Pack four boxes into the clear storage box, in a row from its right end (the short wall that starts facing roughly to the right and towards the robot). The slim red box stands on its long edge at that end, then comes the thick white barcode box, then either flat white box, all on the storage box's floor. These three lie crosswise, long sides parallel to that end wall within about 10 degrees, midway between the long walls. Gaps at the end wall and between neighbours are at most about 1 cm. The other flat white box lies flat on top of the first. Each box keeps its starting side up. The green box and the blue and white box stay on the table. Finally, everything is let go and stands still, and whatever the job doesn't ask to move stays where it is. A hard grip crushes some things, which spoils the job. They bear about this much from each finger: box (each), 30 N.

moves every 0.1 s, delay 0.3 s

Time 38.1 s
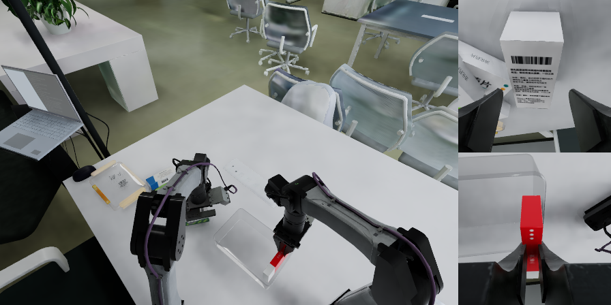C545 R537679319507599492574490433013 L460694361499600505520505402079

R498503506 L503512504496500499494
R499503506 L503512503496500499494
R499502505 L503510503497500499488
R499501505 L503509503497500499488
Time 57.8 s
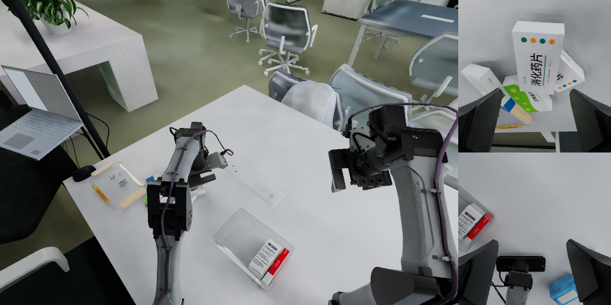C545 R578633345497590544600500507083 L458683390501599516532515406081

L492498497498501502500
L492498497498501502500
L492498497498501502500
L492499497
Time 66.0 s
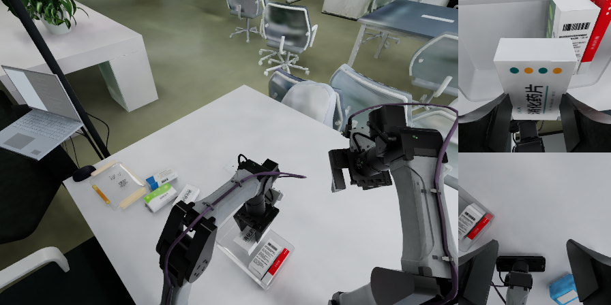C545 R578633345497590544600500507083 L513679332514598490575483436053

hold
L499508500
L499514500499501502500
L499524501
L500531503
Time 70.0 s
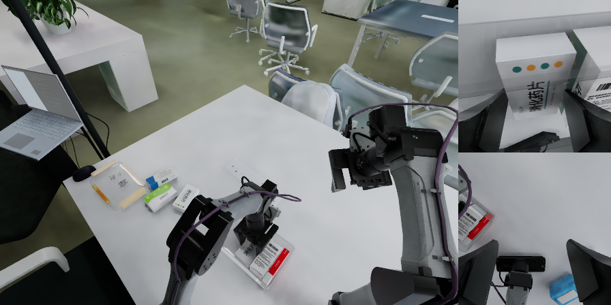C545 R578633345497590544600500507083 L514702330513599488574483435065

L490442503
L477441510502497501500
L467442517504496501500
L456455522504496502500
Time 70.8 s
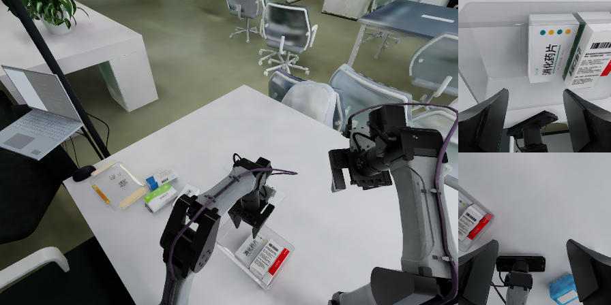C545 R578633345497590544600500507083 L508684339513599491578485440065

L463483524506499502500
L462486526506499502500
L462490526505499503500
L463494524504499503500
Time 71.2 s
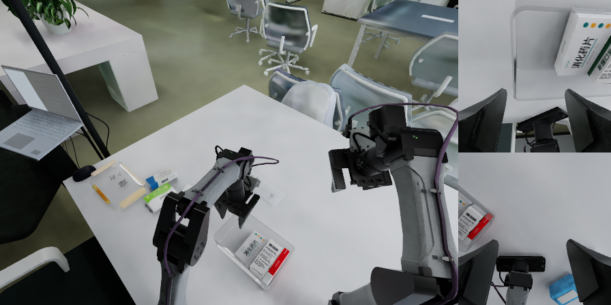C545 R578633345497590544600500507083 L497681347511599495582488443070

L462500524503498504500
L462503525503498504500
L464503526503498504500
L464504529504498503505
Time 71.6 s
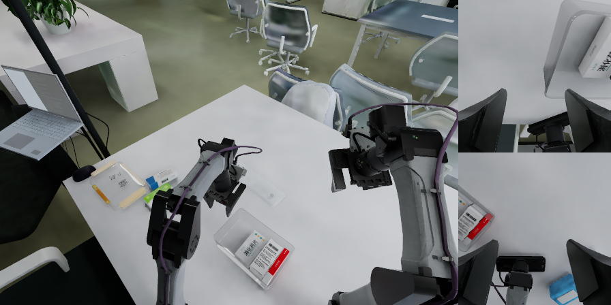C545 R578633345497590544600500507083 L487680356510600501584492447070

L464504531505498503505
L465504529506499503500
L464505532506499504500
L464506534507498504500
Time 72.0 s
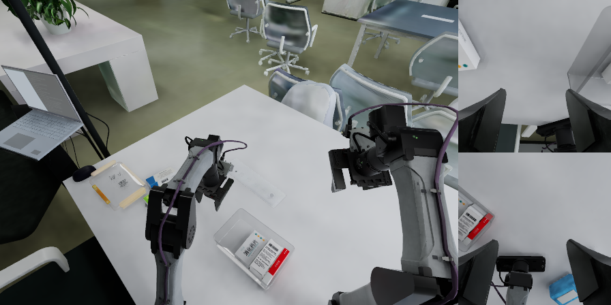C545 R578633345497590544600500507083 L476682363507600502587495451073

L465506535507498503500
L467505531507498503500
L471502527506499503500
L476500525506500503500
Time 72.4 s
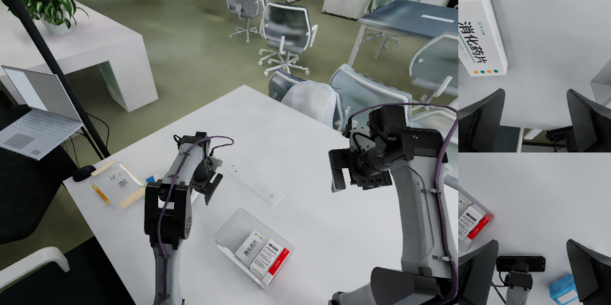C545 R578633345497590544600500507083 L466686371504600504589498455074

L480500522506500503500
L483500517505500503500
L484500515504500502500
L485499515505500502500
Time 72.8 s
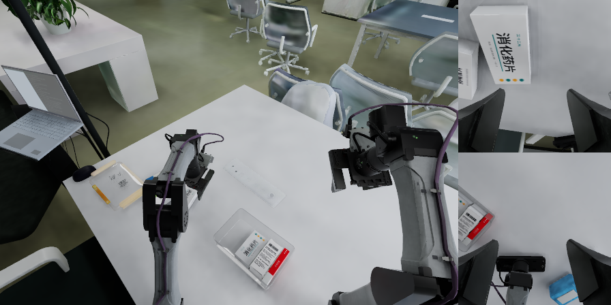C545 R578633345497590544600500507083 L459688378502600507591501458074

L485498515505500502500
L485498514504500502500
L485499515504500502500
L486499513504500502500
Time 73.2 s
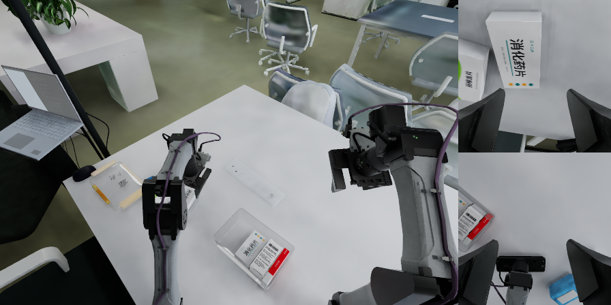C545 R578633345497590544600500507083 L456689380502600508591502459074

L489498509503500502500
L491497508503501502500
L492496508503501502500
L492497507503501502500
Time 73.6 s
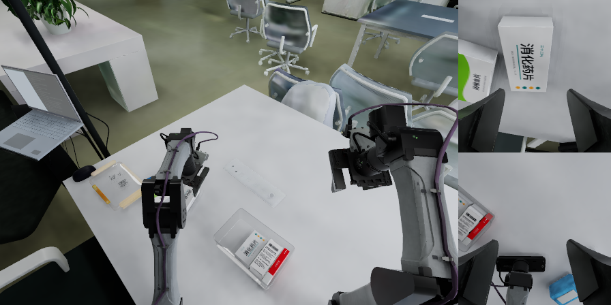C545 R578633345497590544600500507083 L454690382501600509591503460074

L492497507503501502500
L493497506
L495498505
L498499503
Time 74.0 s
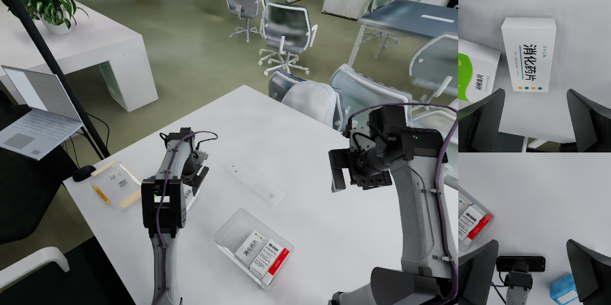C545 R578633345497590544600500507083 L453689383500600510591504459074

hold
hold
hold
hold
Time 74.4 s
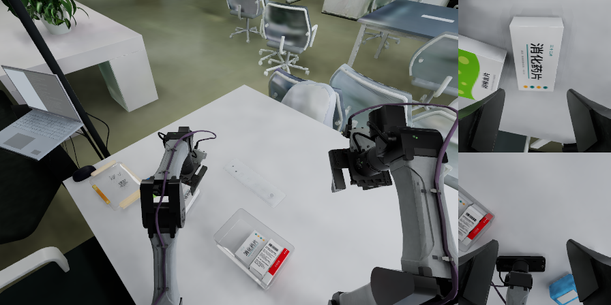C545 R578633345497590544600500507083 L452689384499599511591505459074

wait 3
L500503498499500499505
L500506498498500499505
L500509497
L499512497497500499500
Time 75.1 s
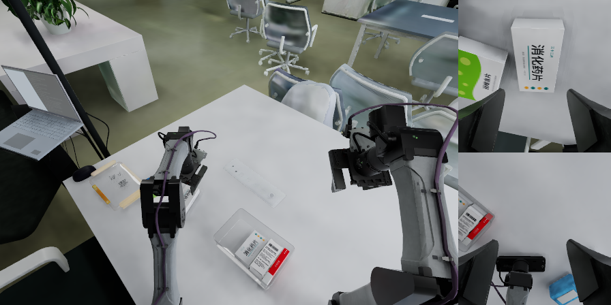C545 R578633345497590544600500507083 L452689384499599512591506459075

L499511496497500499500
L499513495496500499500
L499514495496500499500
L499515495496500499500
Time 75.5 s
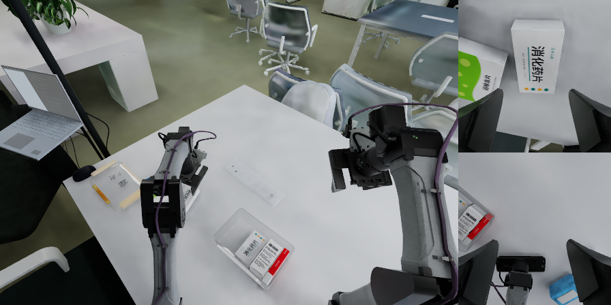C545 R578633345497590544600500507083 L452690384499599512591506459079

L499516494495499499500
L498516494495499499500
L499513495496499499500
L499512495497499499500
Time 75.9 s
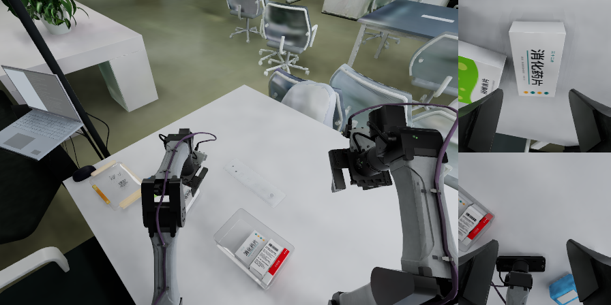C545 R578633345497590544600500507083 L452692384499600510591505459079

L499512496497500499500
L499514495496500499500
L499513495496500499500
L499514495496500499500
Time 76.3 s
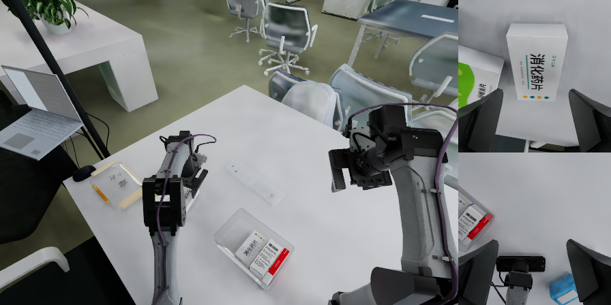C545 R578633345497590544600500507083 L451695384499600508591504459079

L499514495496499499500
L499515495495499499500
L499514495495499499500
L499513495495499499500
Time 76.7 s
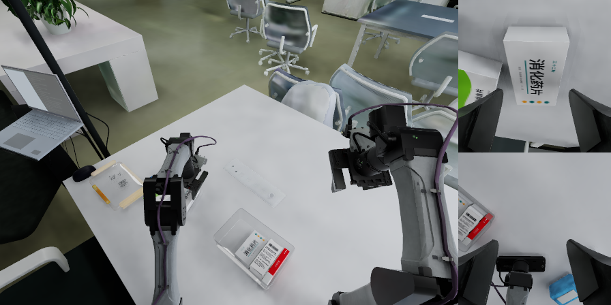C545 R578633345497590544600500507083 L451697384499600506591503459079

L500510497497499499500
L500508498497500499500
L500507498
L500508498
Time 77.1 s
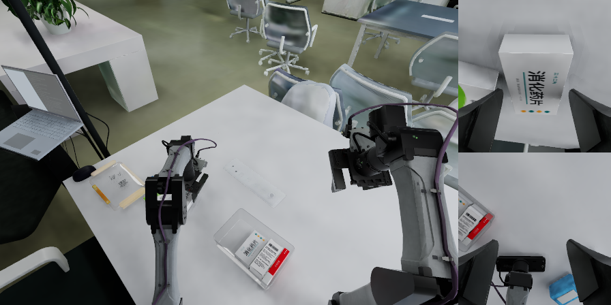C545 R578633345497590544600500507083 L451701383499600503591502459079

L500505499
L500503499
L500502499
L500503498
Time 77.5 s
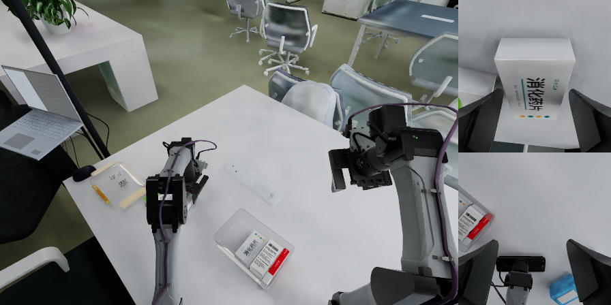C545 R578633345497590544600500507083 L451703383499600502591502459079

L500502498
L500502498
L500502498
L500501498
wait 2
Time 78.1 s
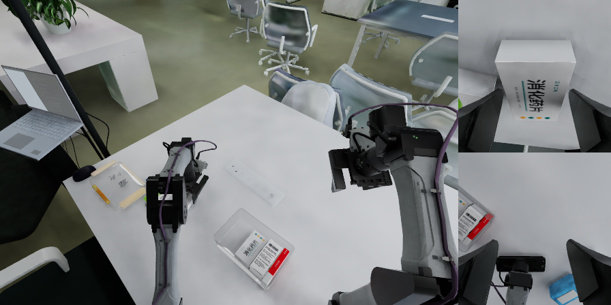C545 R578633345497590544600500507083 L451704383499600502591502458079

hold
L500499499499499500494
L500499499499499500494
L500499499499499500488
L501499497498500500488
L501499497498500500488
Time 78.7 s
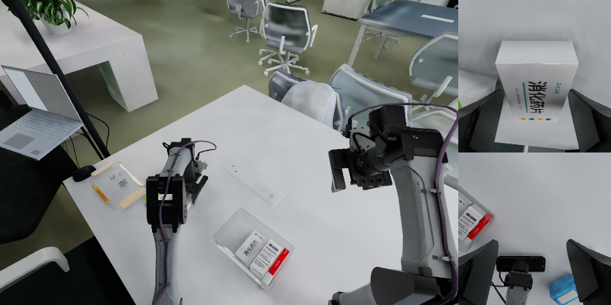C545 R578633345497590544600500507083 L451704383499600502591502459075

L501500497499500500488
L501500497499500500488
L501500498499500500488
L501500498499500500488
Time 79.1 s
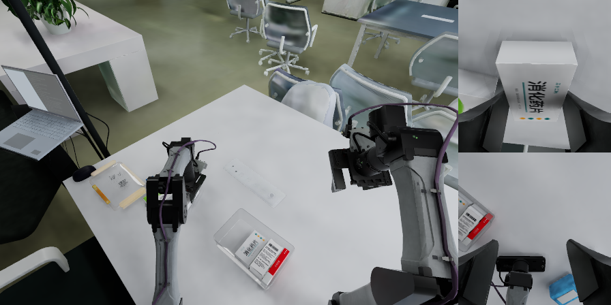C545 R578633345497590544600500507083 L451704383499600501591501459059

L501500498499500500494
L500500499500500500494
L502494498500500500494
L504488497500500500504
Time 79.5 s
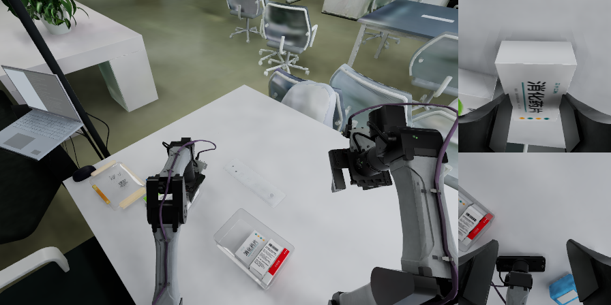C545 R578633345497590544600500507083 L451704383499600501591501459053

L513476490500501500500
L521464485501503500500
L532453477502504500500
L542443470503505499500
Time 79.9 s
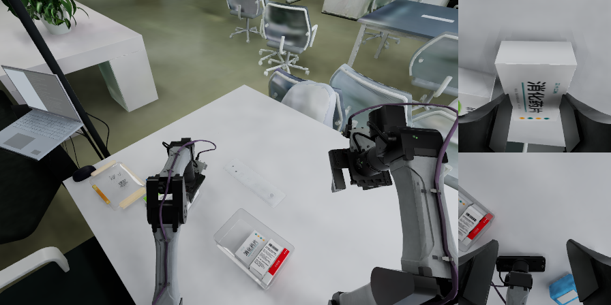C545 R578633345497590544600500507083 L451704382499600499591500459053

L546438466505505499500
L546441465505504499500
L541452465503503499500
L537462468502503499500
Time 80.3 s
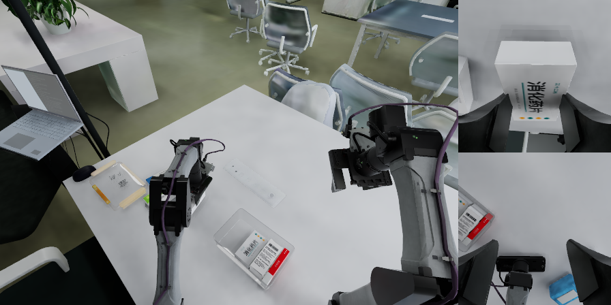C545 R578633345497590544600500507083 L460696375499600497589499454053

L533469469
L532473468502502499500
L534474468503502499500
L534475468503502498500
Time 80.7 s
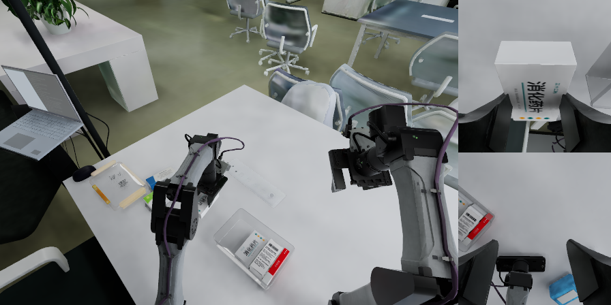C545 R578633345497590544600500507083 L473684366499600498585500447053

L535478469504502498500
L534482469503502498500
L534485469503502498500
L535487470504502498500
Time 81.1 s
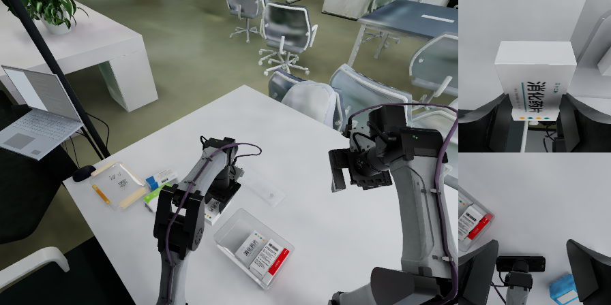C545 R578633345497590544600500507083 L484680357498600497582500443053

L535488469504502497500
L535488471505501497500
L524488483506499496500
L522491487506499496500
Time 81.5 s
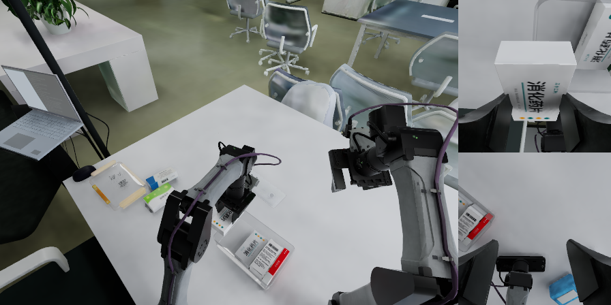C545 R578633345497590544600500507083 L495679347497600496579500438053

L520494489506499495500
L520495489506500495500
L521495490507500495500
L520493493507500494500
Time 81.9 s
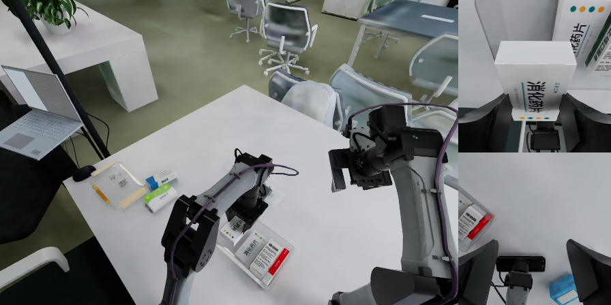C545 R578633345497590544600500507083 L502680339495600495577500436053

L517492497507499494500
L514492499507499494500
L513493499507499494500
L513494497506500494500
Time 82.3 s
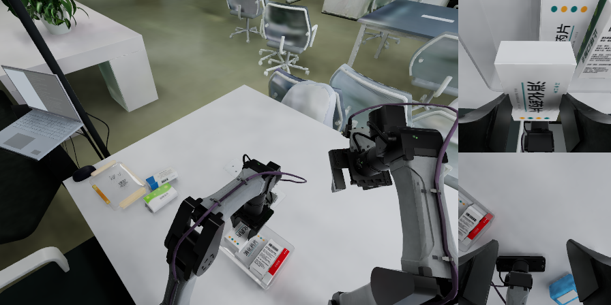C545 R578633345497590544600500507083 L507682335494600494576501435053

L513494497506500494500
L513493498506500494500
L511492500506500494500
L509491501506499494500
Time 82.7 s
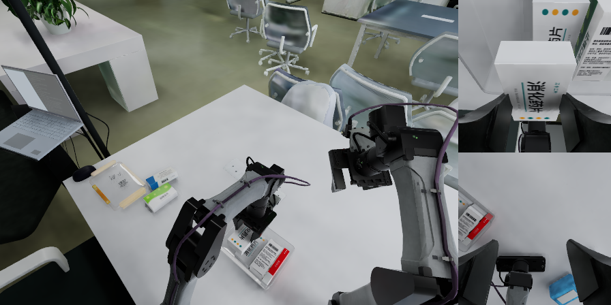C545 R578633345497590544600500507083 L509683334494600495576501435053

L508491502506499494500
L507490502506499494500
L507490502506499494500
L507490502506500494500
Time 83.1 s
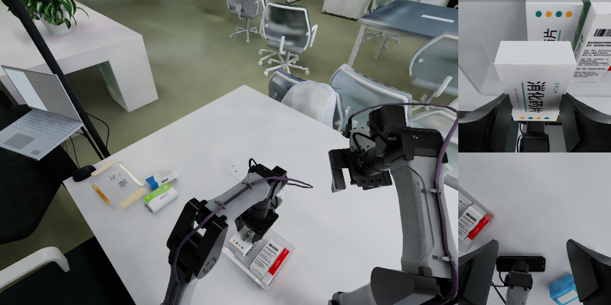C545 R578633345497590544600500507083 L510683333494600495575501434053

L507491502505500495500
L506493502504500496500
L504498501
hold
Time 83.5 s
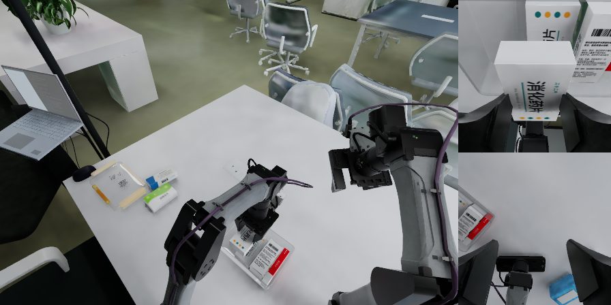C545 R578633345497590544600500507083 L510682333497600498576501435053

hold
hold
hold
L501506498
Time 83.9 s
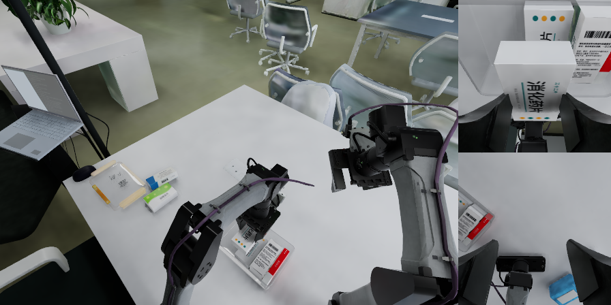C545 R578633345497590544600500507083 L512681333500600501576501435053

L502512497
L504521497499501501500
L505523499
L505521501
L505522502
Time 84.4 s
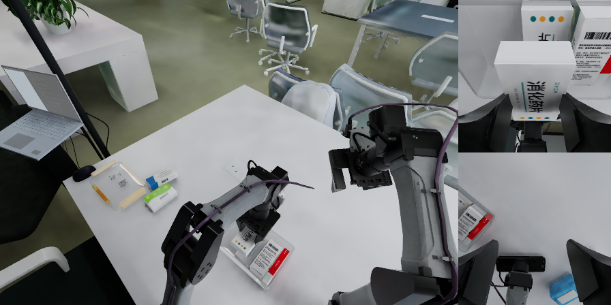C545 R578633345497590544600500507083 L512683332499600500576500435053

L504521502
L504521501
L503520500
L503519500
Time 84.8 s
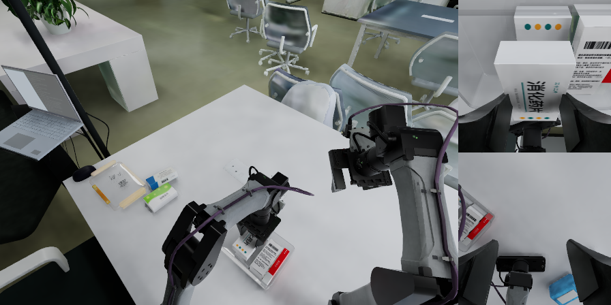C545 R578633345497590544600500507083 L513688332500600501575500434053

L503519500
L503519499
L502519499498500502500
L501519499497500503500
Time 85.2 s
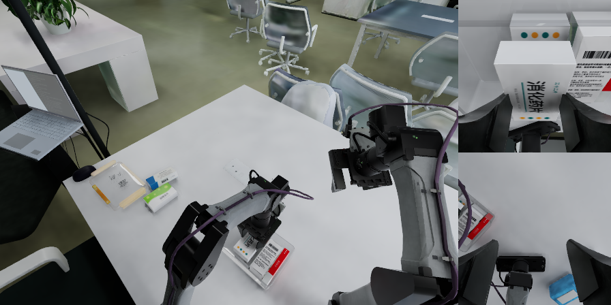C545 R578633345497590544600500507083 L514691332501600502575500434053

L500517499497500503500
L499515500497500503500
L499515499497500503500
L498514499497500503500
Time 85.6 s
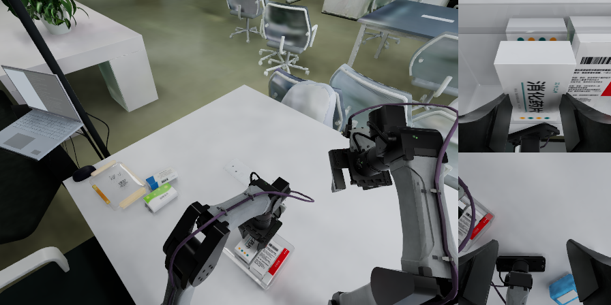C545 R578633345497590544600500507083 L514692331502600502575500434053

L498514499497500503500
L498512499497500503500
L499507499
L499503500
